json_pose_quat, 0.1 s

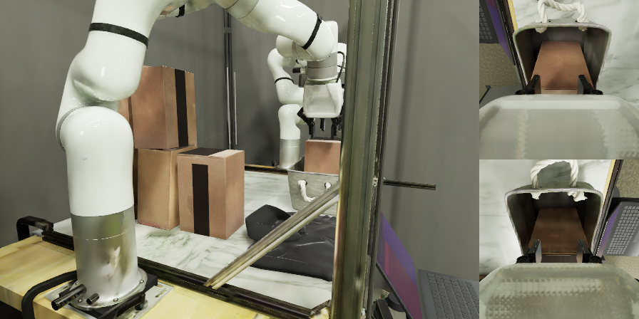R -241 -238 244, -2 24 -97, -100 -4 1, 50. L -249 -36 241, 0 -31 -95, 100 3 -1, 51. Camera -413 853 330, 44 -88 -19, -90 -44 0
{"right": {"position": [-0.241, -0.238, 0.244], "rotation": [0.082, -0.715, 0.688, 0.092], "gripper": 0.050}, "left": {"position": [-0.249, -0.036, 0.241], "rotation": [0.109, 0.688, 0.709, -0.112], "gripper": 0.051}}

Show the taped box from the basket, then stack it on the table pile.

{"right": {"position": [-0.240, -0.237, 0.228], "rotation": [0.082, -0.715, 0.689, 0.088]}, "left": {"position": [-0.248, -0.038, 0.226], "rotation": [0.108, 0.688, 0.709, -0.108], "gripper": 0.050}}
